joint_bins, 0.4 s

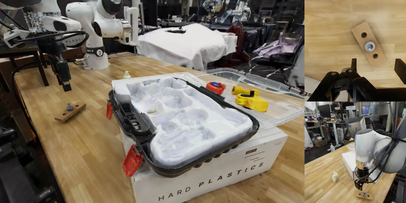R joints 19 4 5 -154 0 158 32, 377 168 118, -1 0 -100, 17 99 0, 60. Camera 196 -368 330, 67 55 -50, 64 -77 0

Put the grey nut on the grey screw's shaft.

128 128 128 128 128 128 128 182
